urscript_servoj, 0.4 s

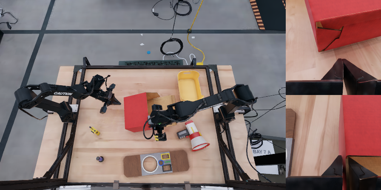R joints 12 99 74 -32 4 5, -79 -28 140, -4 55 -83, 100 9 1, 3. L joints 34 76 21 11 38 31, 71 157 80, -21 -81 -54, -97 25 1, 0. Camera -299 -2 1032, 41 2 -91, 0 -100 -2
servoj([0.2034, 1.7287, 1.2927, -0.5568, 0.0692, 0.0932]) # right
rq_move(247) # right
servoj([0.5860, 1.3296, 0.3672, 0.1886, 0.6714, 0.5329]) # left
rq_move(255) # left

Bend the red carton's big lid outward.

servoj([0.1208, 1.7469, 1.4340, -0.8389, -0.0873, -0.2095]) # right
rq_move(255) # right
servoj([0.4927, 1.1200, 0.3989, -0.0205, 0.5176, 0.3858]) # left
